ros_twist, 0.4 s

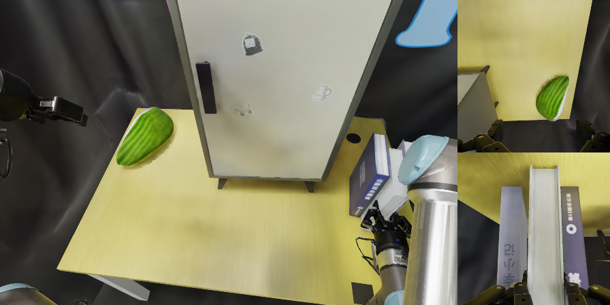R 468 -330 137, 96 -14 -24, 14 99 0, 34. L 380 444 538, 49 2 -87, -1 100 1, 88. Camera 57 34 884, 61 14 -78, 14 -99 -7

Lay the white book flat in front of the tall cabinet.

right_twist: {linear: {x: -0.002, y: 0.000, z: 0.004}, angular: {x: 0.00, y: 0.03, z: 0.00}}
right_gripper: {position: 0.000}
left_twist: {linear: {x: 0.000, y: 0.000, z: 0.000}, angular: {x: 0.00, y: 0.00, z: 0.00}}
left_gripper: {position: 0.088}
